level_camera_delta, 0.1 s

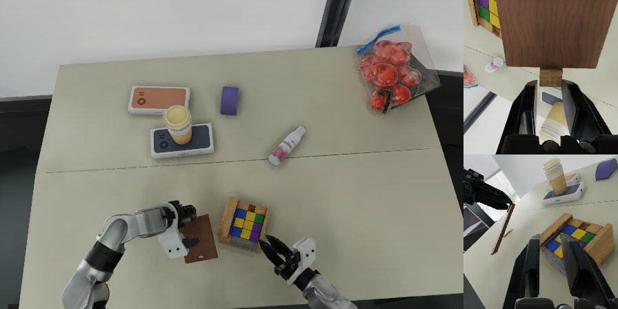R 62 918 215, -68 9 73, 68 47 57, 19. L -119 911 280, 37 85 38, -90 43 -10, 21. Camera 1058, -2 90 43, 100 2 0

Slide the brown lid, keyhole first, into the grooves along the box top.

R479495494503498510499 L511479510508495491487
